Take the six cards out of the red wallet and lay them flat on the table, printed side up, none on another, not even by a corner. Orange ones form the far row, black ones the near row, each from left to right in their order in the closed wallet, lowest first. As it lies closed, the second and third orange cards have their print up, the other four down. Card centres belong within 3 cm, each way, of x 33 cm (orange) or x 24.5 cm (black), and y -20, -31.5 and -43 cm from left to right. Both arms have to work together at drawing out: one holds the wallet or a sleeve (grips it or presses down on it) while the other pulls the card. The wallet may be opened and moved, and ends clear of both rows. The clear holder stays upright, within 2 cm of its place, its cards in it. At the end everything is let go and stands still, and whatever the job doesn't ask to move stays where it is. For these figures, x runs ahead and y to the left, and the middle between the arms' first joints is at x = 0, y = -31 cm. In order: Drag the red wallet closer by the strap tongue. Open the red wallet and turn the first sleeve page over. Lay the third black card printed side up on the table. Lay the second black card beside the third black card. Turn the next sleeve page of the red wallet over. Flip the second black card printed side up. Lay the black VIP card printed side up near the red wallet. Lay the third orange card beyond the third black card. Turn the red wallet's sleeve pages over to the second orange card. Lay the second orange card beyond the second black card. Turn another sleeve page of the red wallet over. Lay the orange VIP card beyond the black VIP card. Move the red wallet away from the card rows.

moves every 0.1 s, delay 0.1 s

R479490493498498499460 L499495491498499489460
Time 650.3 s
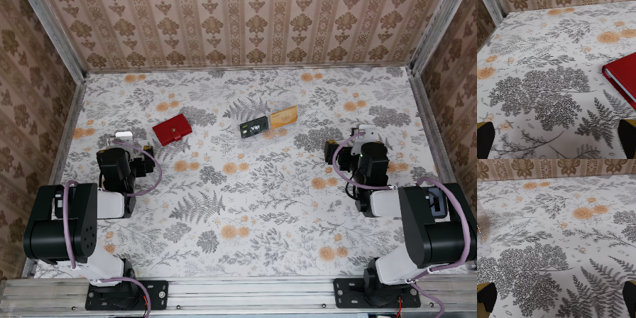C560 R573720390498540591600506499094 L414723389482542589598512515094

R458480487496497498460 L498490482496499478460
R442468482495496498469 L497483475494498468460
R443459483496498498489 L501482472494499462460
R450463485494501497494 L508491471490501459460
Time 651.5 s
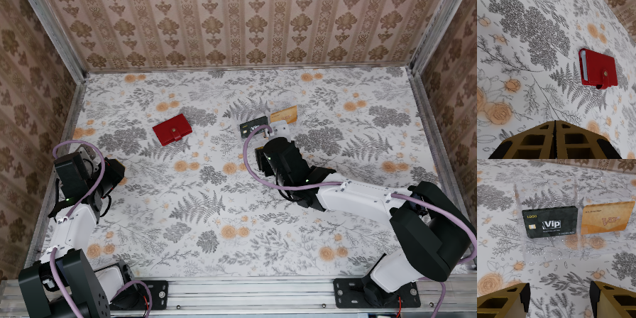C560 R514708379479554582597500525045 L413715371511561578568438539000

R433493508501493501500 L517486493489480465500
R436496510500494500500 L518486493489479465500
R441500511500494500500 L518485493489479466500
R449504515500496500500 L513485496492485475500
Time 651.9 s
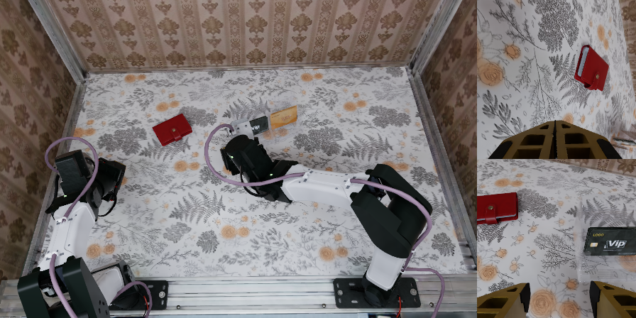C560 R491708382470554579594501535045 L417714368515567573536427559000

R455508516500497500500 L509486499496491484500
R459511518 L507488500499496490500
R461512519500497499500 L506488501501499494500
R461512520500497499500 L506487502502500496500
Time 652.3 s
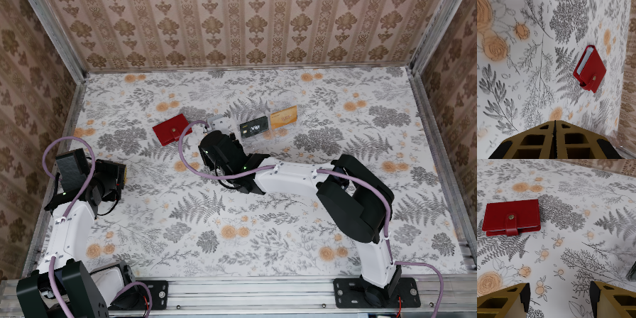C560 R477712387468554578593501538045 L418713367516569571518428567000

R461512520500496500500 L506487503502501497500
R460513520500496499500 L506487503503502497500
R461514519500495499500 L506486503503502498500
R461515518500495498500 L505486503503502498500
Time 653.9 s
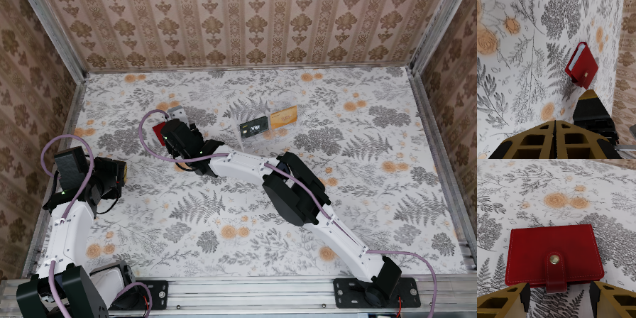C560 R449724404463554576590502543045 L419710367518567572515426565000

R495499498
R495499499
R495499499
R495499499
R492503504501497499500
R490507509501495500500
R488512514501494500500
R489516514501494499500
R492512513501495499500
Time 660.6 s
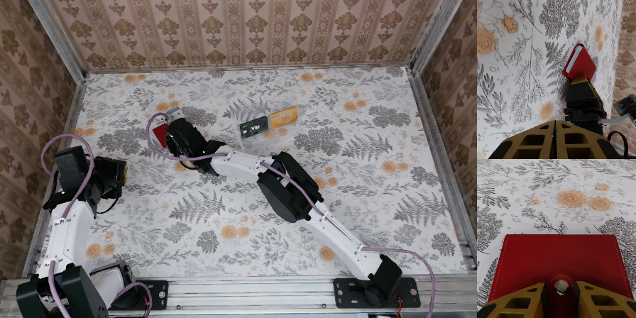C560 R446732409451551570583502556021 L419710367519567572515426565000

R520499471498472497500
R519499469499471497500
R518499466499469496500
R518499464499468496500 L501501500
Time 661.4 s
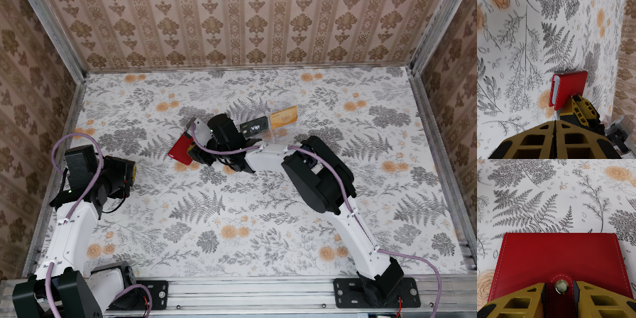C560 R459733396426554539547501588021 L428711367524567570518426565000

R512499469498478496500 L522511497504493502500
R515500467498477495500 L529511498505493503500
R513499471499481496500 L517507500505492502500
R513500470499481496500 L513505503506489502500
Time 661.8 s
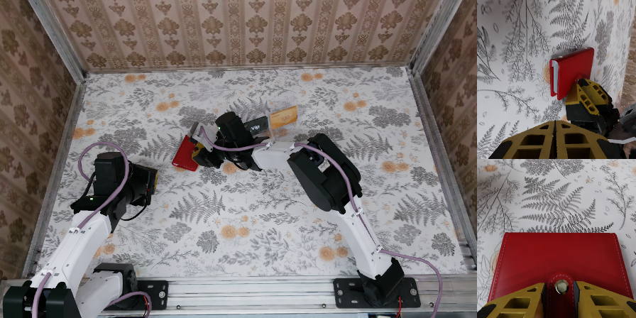C560 R462733391421555526532501595021 L441715363528569567520427566000

R515500469499480495500 L514504504507489502500
R518500468498478495500 L527508501507491502500
R515499472498482495500 L515506503506491502500
R518500469498480495500 L512510507506489502500
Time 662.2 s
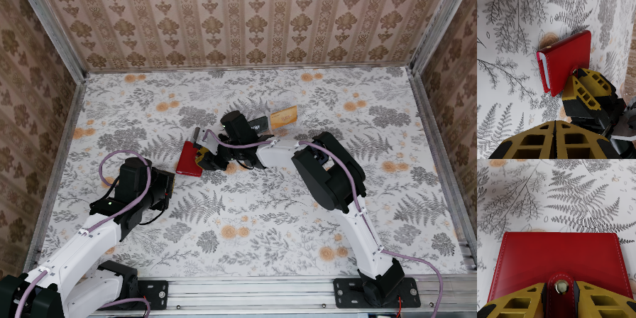C560 R464733386418555515517500598021 L452717361528568568521426564000

R520500466499478495500 L512511509506488502500
R521500467499479495500 L515512507506491502500
R517500472498484496500 L511512510506491501500
R513500477498489496500 L505510514507490500500
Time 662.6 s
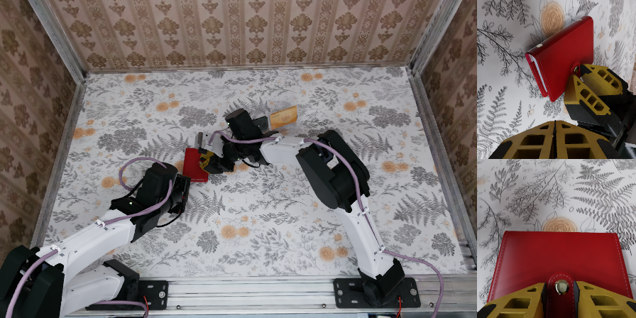C560 R467733382417556503502499600021 L461721361526568569521427565000

R510500481498493496500 L504511514506491500500
R509500483498494496500 L500506511506492500500
R509500485497495496500 L498503511507493500500
R509500486497496496500 L498502510507494501500
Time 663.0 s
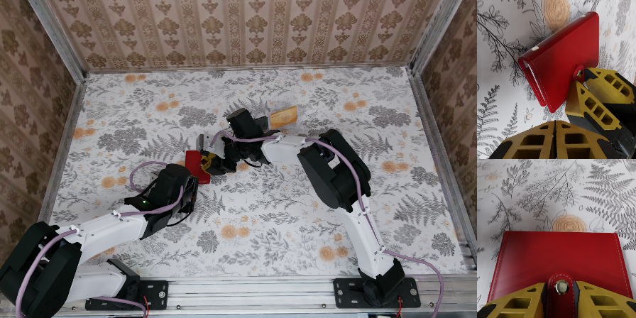C560 R468733380417556499498498600021 L464725363524568570519426565000

R509500486497496496500 L499505509505494501500
R509500486497496496500 L498505507505494502500
R509500486497496496500 L498503508505494501500
R509500486497496496500 L499501509506495501500
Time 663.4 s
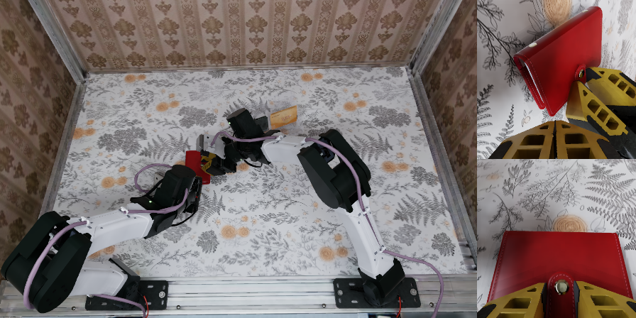C560 R468733380417556499497498600021 L467728364523567570519426565000

R509500486497496496500 L499501510505495501500
R509500486497497496500 L497499509505495501500
R508500488498497496500 L496496508506495501500
R506500491498498497500 L495493509506495500500
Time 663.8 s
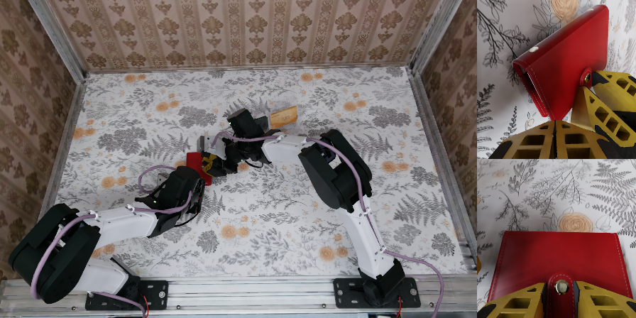C560 R469733378418558497496499600021 L468730364523568570519427565000

R504500494 L495493508506495501500
R504500494 L494494508506495501500
R504500495 L494494508505495501500
R504500495 L494495507505495501500
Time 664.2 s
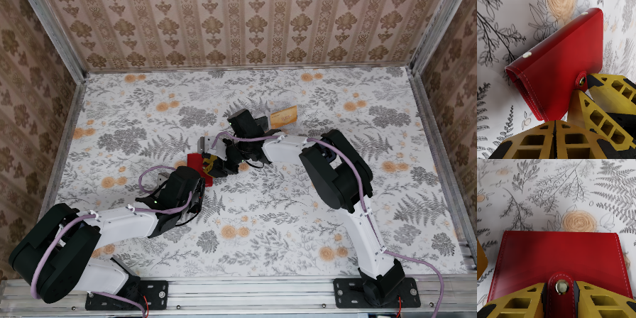C560 R469733378419558496495499600021 L468730365523567571518426565000

R503500495 L494495507505495501500
R503500495 L493495507505495501500
R503500495 L493495507505496501500
R504500495 L493495507505496501500
R504500495 L493495507505496501500
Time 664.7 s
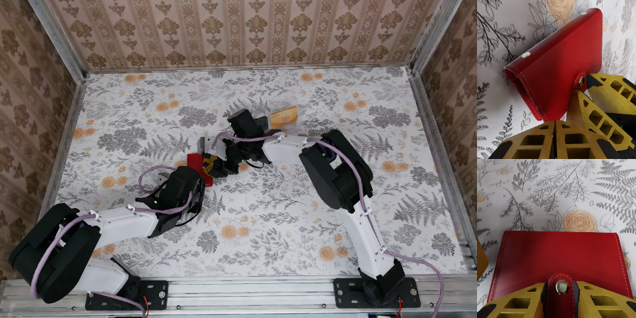C560 R469733378419558496495499600021 L468729365523567571518426565000

R503500496 L493495507505496501500
R503500496 L493495507505496501500
R503500496 L494497506504496501500
R503500497 L493498505503496502500
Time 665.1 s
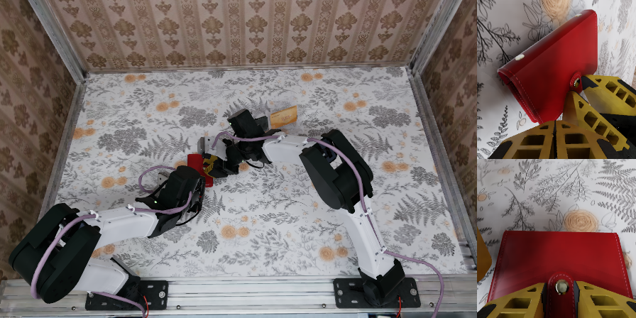C560 R469733378419558496494499600021 L468729365523566572517425564000

R503500497 L493498504503496502500
R503500497 L493499504503496502500
R503500496 L493499504503496502500
R502500496 L494499504503497502500
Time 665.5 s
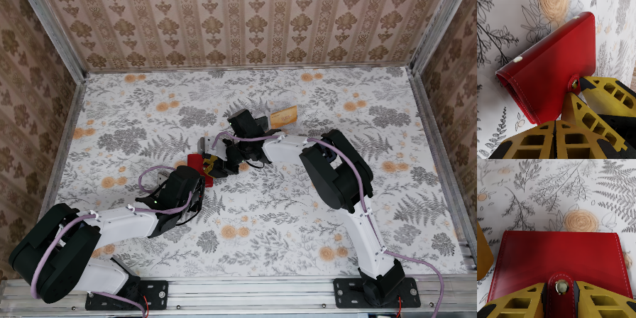C560 R470733377419559496494499600021 L468729366522565572517424563000

R502500497 L494499504503497501500
R502500498 L494499503503497501500
R502500498 L494499503502497502500
R502500497 L494500503502497502500
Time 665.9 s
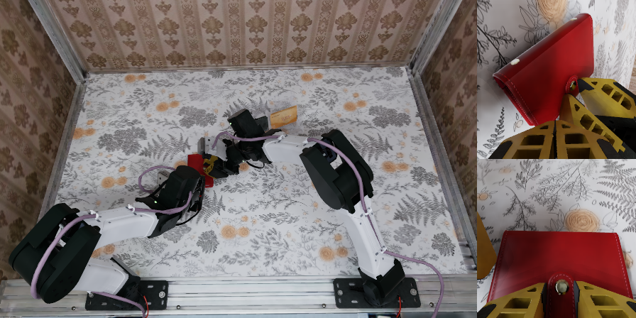C560 R470733377419559496494499600021 L468728366522565573517424563000

R502500498 L494500503502497502500
R502500498 L494500503502497502500
R502500498 L494500503502497502500
R501500498 L494500503502497502500
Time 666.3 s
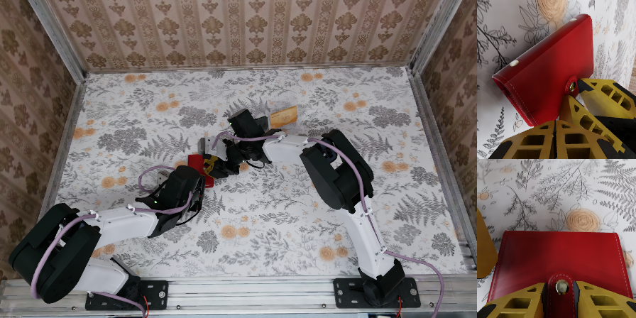C560 R470733377419559495494499600021 L468728366522565573517424563000

R501500498 L494500502502497501500
L496500502
L497500501
L497501500
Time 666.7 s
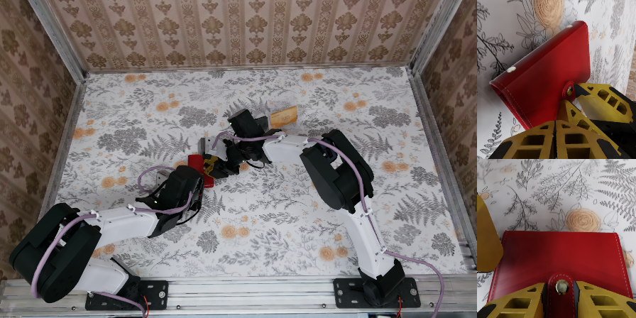C560 R470733377419559495494499600021 L467728367520564574516423562000

L497502499
L497502499
L497502499
L497502499
L497502499
L498502499
L498503498
L498502498
L499507499
L499510500
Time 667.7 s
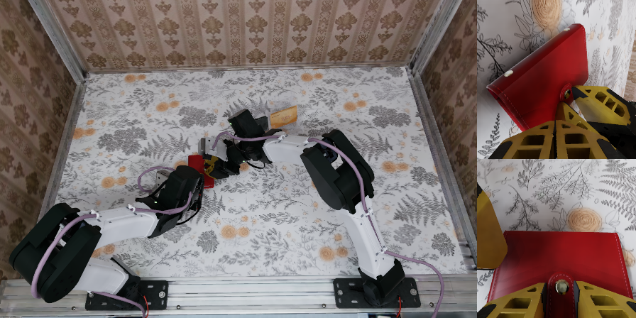C560 R470733377420559495494500600021 L467728367520563575516423561000

L499514501
L499515501
L500513502
L500511503
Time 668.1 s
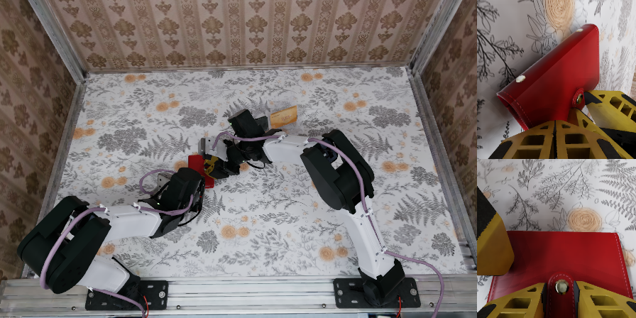C560 R470733377420559495494500600021 L467732367520564574517424562000

R501498501499501504500 L500507503
R501496501499501507500 L498506500
R500492500499500512500 L497507498
R499488501498499516500 L496507497497500502500
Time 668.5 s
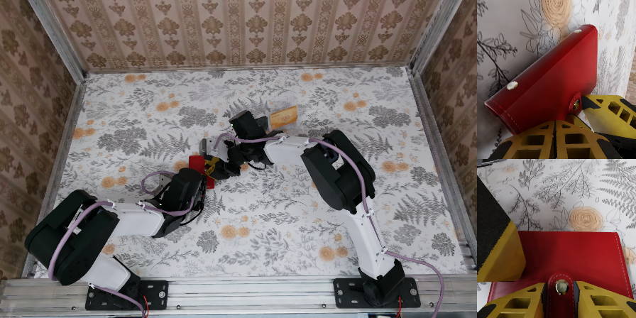C560 R471733376419558495495500600021 L468732369521562576515422560000

R497488502499499514500 L496508497497500502500
R496485502499499516500 L496508496497500502500
R496482502499499518500 L496509496497500502500
R496483501498499516500 L496509496496500502500
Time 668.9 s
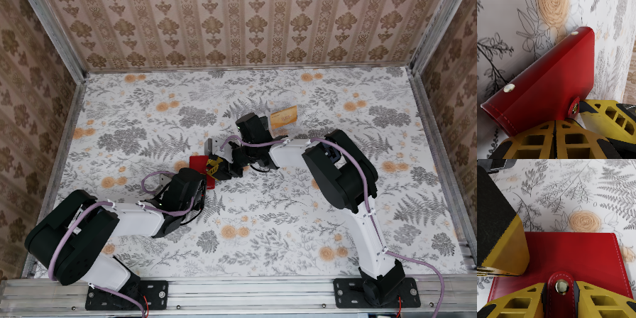C560 R472732376414550495496502600021 L468732369521561576514421560000

R494484502499498513500 L495510495496500503500
R493484502500498510500 L495510495496500503500
R493484502501497509500 L495511494495500503500
R494486502501497509500 L495511494495500503500
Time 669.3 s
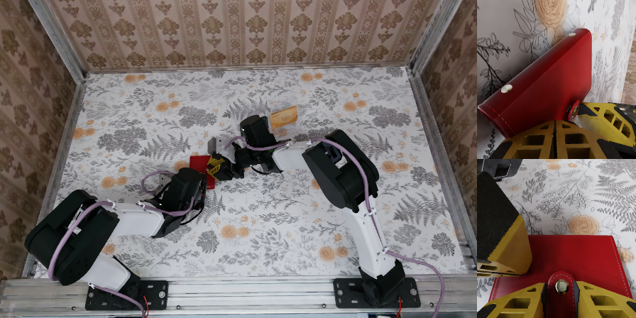C560 R472732376411545496497503600021 L468731369521561577514420559000

R494486502501497508500 L495511494495500503500
R494486502502497508500 L496511494495500503500
R494486502502497508500 L496511494495500503500
R494486502502497508500 L496511494495500503500
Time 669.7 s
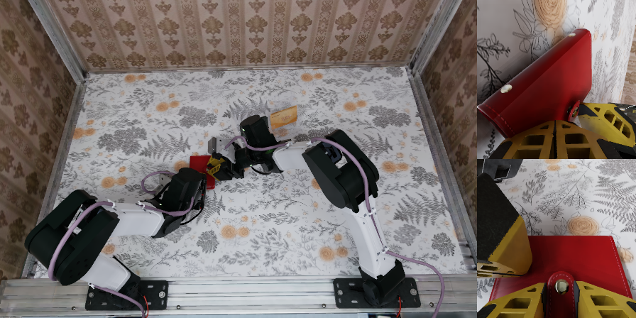C560 R472732376411545496497504600021 L468731369521561577514420559000

R494486502502497508500 L496511494495500503500
R494486502502497508500 L496511494495500503500
R494486502502497508500 L496511494495500503500
R494488502502497507500 L496511494495500503500
R494489502502497506500 L496510495496500503500
R495490502502497506500 L496508495496500502500
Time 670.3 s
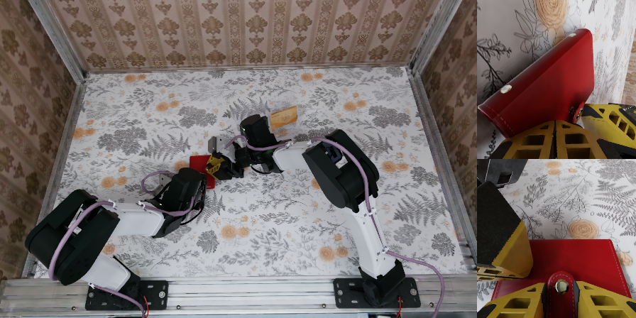C560 R472731376410543495497504600021 L468732369521561577514421559000

R495490502502497506500 L496508495496500502500
R495490502502497506500 L497508495496501502500
R495490502502497506500 L497508495496501502500
R495490502502497506500 L497508495496501502500
R495491502502498505500 L497508495496500502500
R495492502502498505500 L496508495496501502500
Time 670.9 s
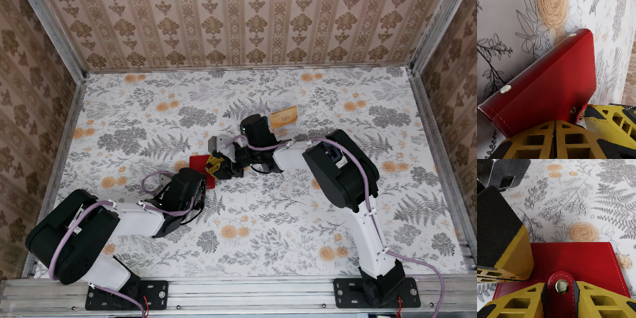C560 R472730376409542495496504600021 L468732369520561577514421559000

R496494502502498504500 L496508495497501503500
R496494502502498504500 L496508495497501503500
R496494502502499504500 L496508495497501503500
R496494502502499504500 L496508495497501503500
R496494502502499503500 L496508495497501503500
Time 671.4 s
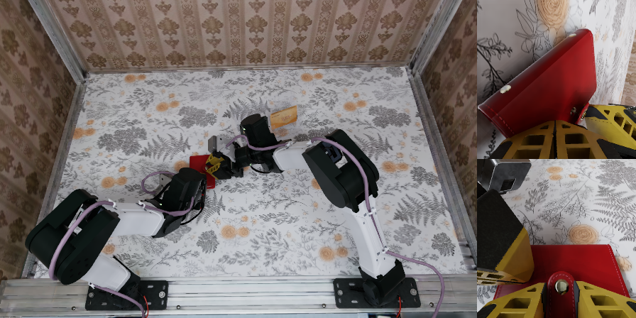C560 R472730376409541495496504600021 L468732369520561577513421559000

R497495502502499503500 L496508495497501503500
R497495502502499503500 L496508495497501503500
R497495502502499503500 L496508495497501503500
R497494502502499503500 L496508495497501503500
R497495502502499503500 L496508495497501503500
R497495502502499503500 L496508495497501503500
R497495502502499503500 L496508495497501503500
R497495502502499503500 L496508495497501503500
R497495502502499503500 L496508495497501503500
R501494502502499499509 L496508495497501503509
R505492502503500495500 L496507495496501503500
R505492502503500495500 L496507495497501503500
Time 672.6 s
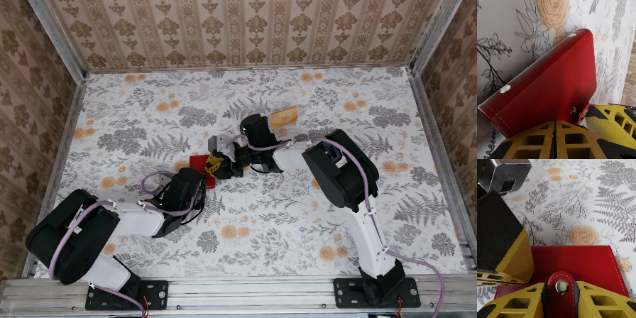C560 R472730376409541494496505600021 L468732369520561577513421560000

R506489503505500493500 L497505496497501502500
R506485503506499492500 L497505496497501502500
R507483504507499491500 L497505496497501502500
R508482505508499489500 L497505496497501502500
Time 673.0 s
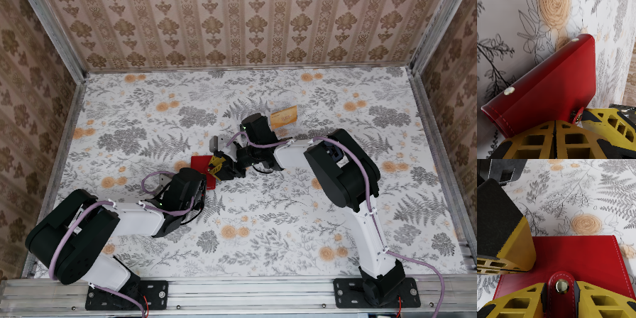C560 R474731375411545492496509599021 L468732369520561576514421560000

R509481506510500488500 L497504496497501502500
R510481507511500487500 L497505496497501502500
R508483508511500490500 L497504496498501502500
R506489510511501492500 L497504496
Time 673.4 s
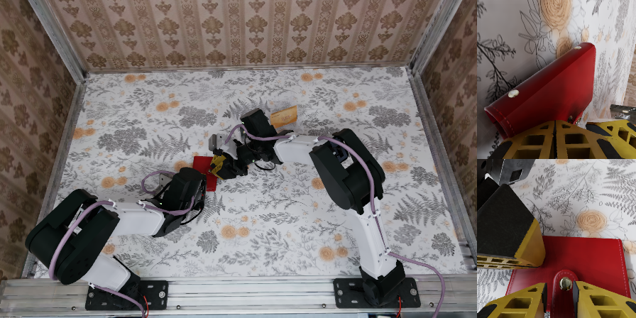C560 R475728374415551490495511599020 L468732369520562576514422560000

R505494510511502493500 L497504496
R505495511511502494500 L497504496
R504494512512502495500 L497504496
R503493512512502495500 L497504496
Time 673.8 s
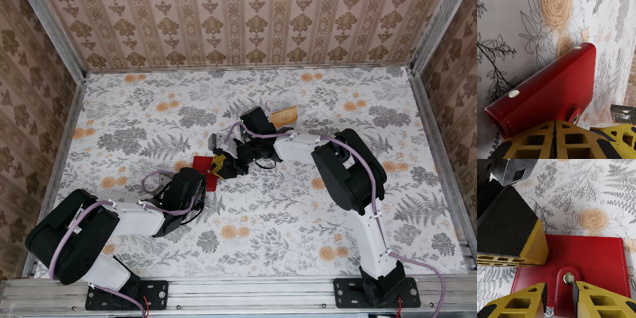C560 R476728374416553489494512599020 L468732369520562576514422561000

R503493512512502495500 L497504496
R503493512512502495500 L498503496
R503492512512501495500 L498504496
R503492512512501496500 L498503497
R503492512512501496500 L498503497
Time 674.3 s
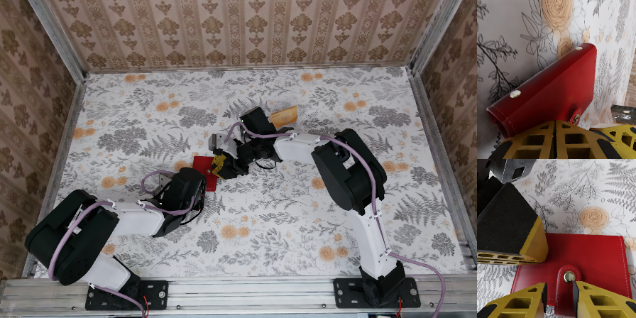C560 R476728373416554489495512599020 L468732369520562576514422561000

R502491513513502496500 L498503497
R502491513513502496500 L499503497
R502491513513502496500 L499503497
R502491513513502496500 L499503497
R502491512512502496500 L499503497
R502492511511501497500 L499503497
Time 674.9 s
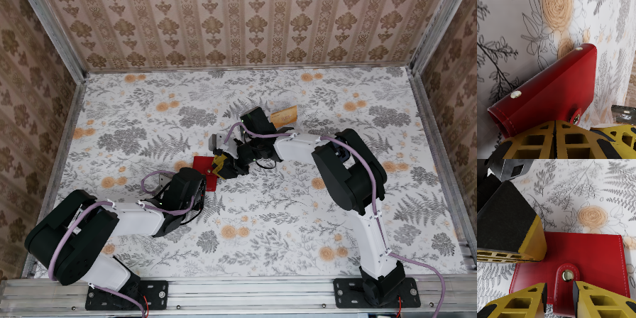C560 R476728374417555490495510599020 L468732369520563576514422561000

R501494509509501497500 L499503497
R501498508507501497500 L499503497
R501499508506501497500 L499503497
R501498508506501497500 L499503498
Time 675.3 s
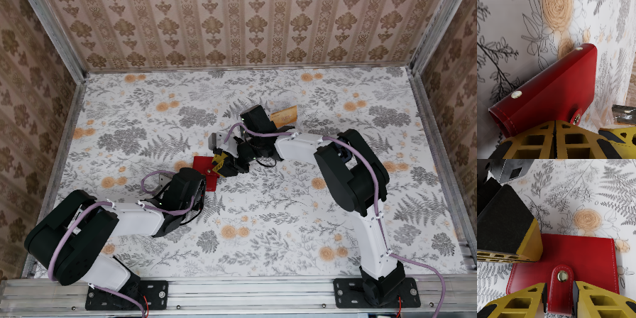C560 R477726375417555492495506600020 L468732369519563575515422561000

R501498508505501497500 L499503498
R501498507505502497500 L499503499
R501499507505502497500 L499502499
R501500507505502497500 L499502499
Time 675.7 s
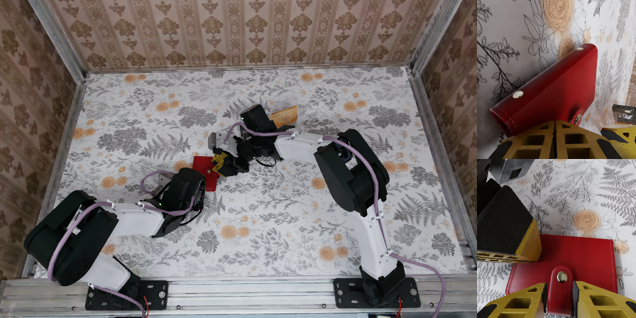C560 R477726375417556492495506600020 L468732369519563575515422561000

R501499507505502497500 L499502499
R501499506505501498500 L499502499
R501499506505501498500 L499503499
R501499506505501498500 L499503499
R501499506505501498500 L499502499
R501499506505501498500 L499502499
R501499506504501498500 L499502499
R500498505503501498500 L499502499
R500498503 L499502499
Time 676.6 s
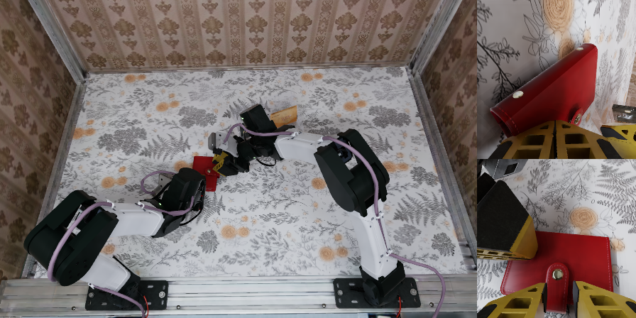C560 R477726376418557494495503600020 L468732369519563575515422561000

R500498502 L499502499
L499502499
R500498501 L499502499
R499498501 L499502499
R499498501 L499502499
R499498501 L499502499
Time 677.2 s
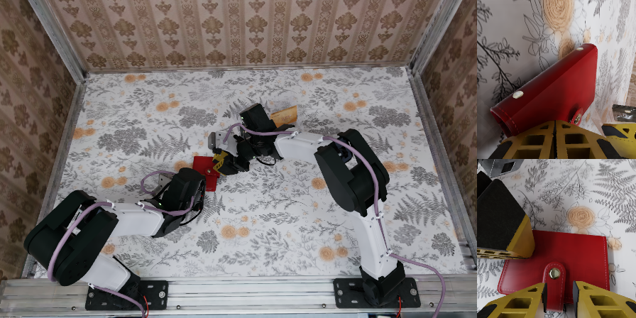C560 R477726376419558495496503600020 L468732369519563575515422561000

R499498501 L499502499
R499498501 L499502499
L499502499
L499502499
L499502499
L499502499
R500500498501503490524 L499496494499500500540
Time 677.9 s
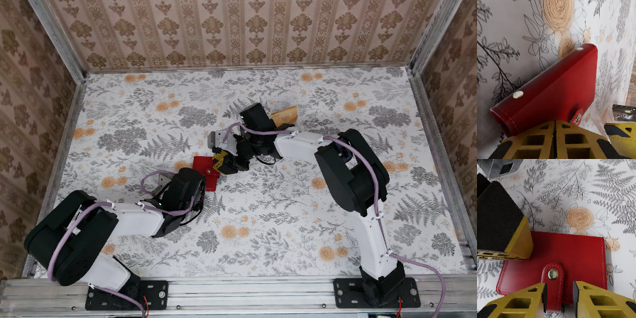C560 R477726377419558495496502600020 L468732369519563575515422561000

R501501496501506479524 L500490489498500500540
R503501495501508471513 L499491483496500502524
R504504491500509466500 L500494480495500503500
R508515490498508464500 L506491478497500501500
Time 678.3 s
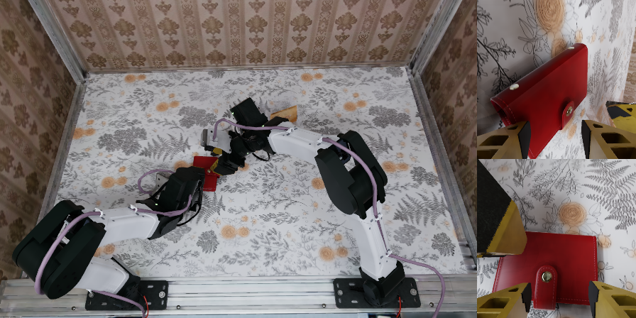C560 R475723378429570501501499600043 L466729366519564575517423562040

R513526492496508463500 L511486480
R515540493493507467500 L519473489507497494500
R517556492490506470500 L523468493511496491500
R520562489489505476500 L520468503512495490500
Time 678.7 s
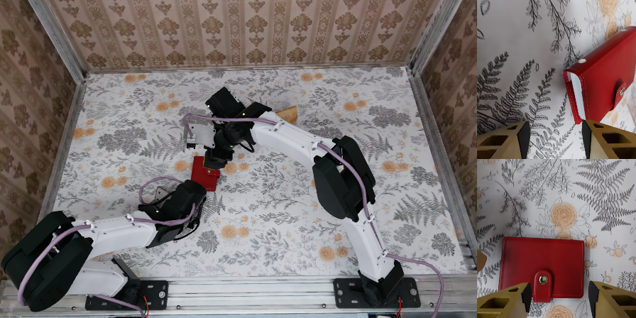C560 R472717378447584509504492600043 L466735354516575565526434570040

R518555491491504483500 L517467512513494489500
R513541492493503489500 L515467518514493488500
R508535494494503492500 L517466519514495488500
R507534493493503493500 L518466519514496488500
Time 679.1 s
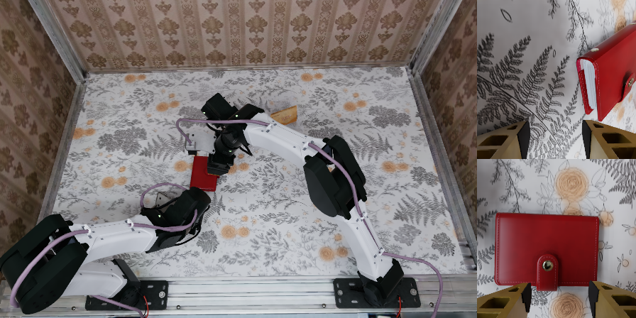C560 R475724377457590507505495600043 L466735351514575565526434571040

R507534493493503493500 L518467519513496488500
R507534493493502493500 L518467519513496488500
R507534493493502493500 L518467519514496488500
R507534493493502493500 L518467519514497488500
